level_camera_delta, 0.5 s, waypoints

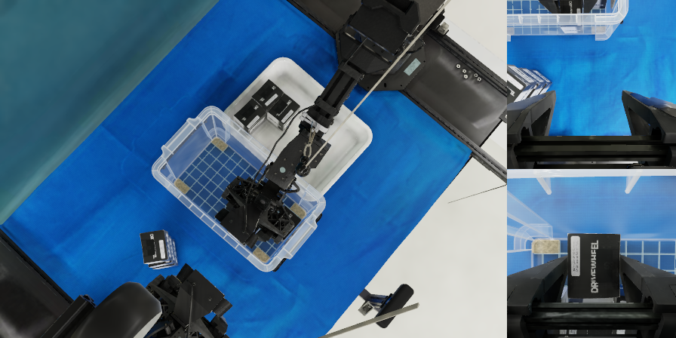R -18 1167 113, -33 86 -38, -76 0 65, 48. L -88 961 -28, 33 87 37, 75 0 -66, 69. Camera 1230, 0 98 20, 100 0 0

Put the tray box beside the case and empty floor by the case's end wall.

R505511500502499498495 L500500500500500500501
